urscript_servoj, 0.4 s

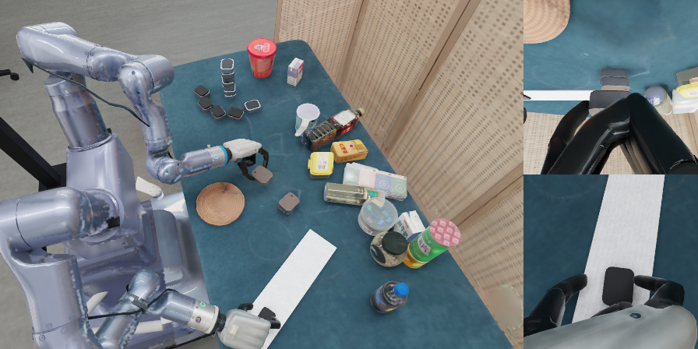R joints -2 -91 20 -107 -46 82 -25, 289 -387 43, 45 36 -81, 69 -72 6, 52, tips 8 90 125, -2 133 145, -13 80 91, -31 83 85, -46 81 73. L joints -131 -108 -1 -75 -72 78 -8, 405 -17 105, 37 -58 -73, 84 54 0, 46, tips 13 92 120, 31 131 139, 33 73 86, 42 80 64, 58 79 56. Camera 252 -503 907, 17 50 -85, 95 -32 0
servoj([-0.0365, -1.5918, 0.3522, -1.8668, -0.8002, 1.4285, -0.4391]) # right
rq_move(128) # right
set_thumb([0.008, 0.090, 0.125]) # right
set_index([-0.002, 0.133, 0.145]) # right
set_middle([-0.013, 0.080, 0.091]) # right
set_ring([-0.031, 0.083, 0.085]) # right
set_little([-0.046, 0.081, 0.073]) # right
servoj([-2.2851, -1.8863, -0.0243, -1.3069, -1.2562, 1.3662, -0.1452]) # left
rq_move(143) # left
set_thumb([0.013, 0.092, 0.120]) # left
set_index([0.031, 0.131, 0.139]) # left
set_middle([0.033, 0.073, 0.086]) # left
set_ring([0.042, 0.080, 0.064]) # left
set_little([0.058, 0.079, 0.056]) # left

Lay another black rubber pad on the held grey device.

servoj([-0.0195, -1.6144, 0.4260, -1.8492, -0.6638, 1.4170, -0.4421]) # right
rq_move(111) # right
set_thumb([0.008, 0.091, 0.124]) # right
servoj([-2.2801, -1.8970, -0.0386, -1.2840, -1.2638, 1.3827, -0.1326]) # left
rq_move(192) # left
set_thumb([0.013, 0.092, 0.121]) # left
set_index([0.031, 0.132, 0.139]) # left
